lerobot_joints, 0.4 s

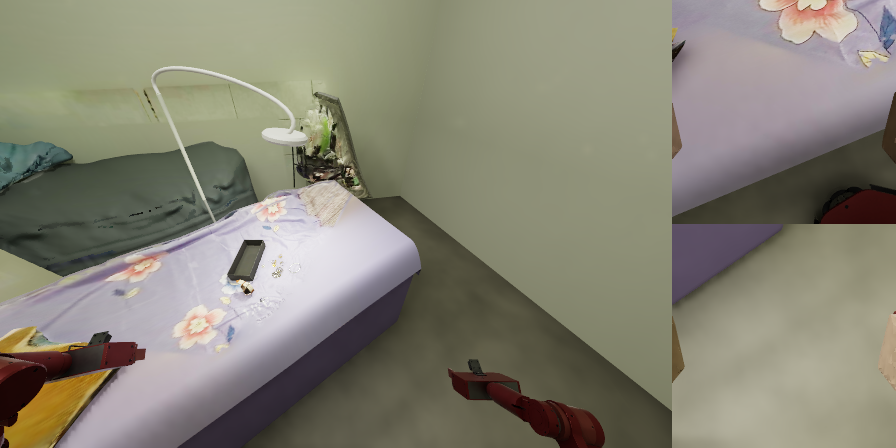R joints 119 -77 -85 -77 19 53 -9, 518 -402 -19, 52 2 -85, 0 -100 -2, 74. L joints 45 82 -82 -121 -4 120 -22, 466 495 236, 39 9 -92, 23 -97 0, 74. Base. Head 0 40. Camera 269 1 809, 76 1 -65, 1 -100 0
{"right_j1.pos": 118.6, "right_j2.pos": -76.9, "right_j3.pos": -85.1, "right_j4.pos": -76.9, "right_j5.pos": 18.7, "right_j6.pos": 52.9, "right_j7.pos": -9.4, "right_grip.pos": 100, "left_j1.pos": 44.7, "left_j2.pos": 81.6, "left_j3.pos": -82.2, "left_j4.pos": -120.9, "left_j5.pos": -3.5, "left_j6.pos": 119.7, "left_j7.pos": -22.0, "left_grip.pos": 100, "forward.pos": 0.0, "left.pos": 0.0, "turn_left.pos": 0.0, "pan.pos": 0.0, "tilt.pos": 40.0}

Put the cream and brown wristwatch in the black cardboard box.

{"right_j1.pos": 118.6, "right_j2.pos": -76.9, "right_j3.pos": -85.1, "right_j4.pos": -76.9, "right_j5.pos": 18.7, "right_j6.pos": 52.9, "right_j7.pos": -9.4, "right_grip.pos": 100, "left_j1.pos": 44.7, "left_j2.pos": 81.6, "left_j3.pos": -82.2, "left_j4.pos": -120.9, "left_j5.pos": -3.5, "left_j6.pos": 119.7, "left_j7.pos": -22.0, "left_grip.pos": 100, "forward.pos": 18.6, "left.pos": 6.4, "turn_left.pos": -1.9, "pan.pos": 0.0, "tilt.pos": 40.0}
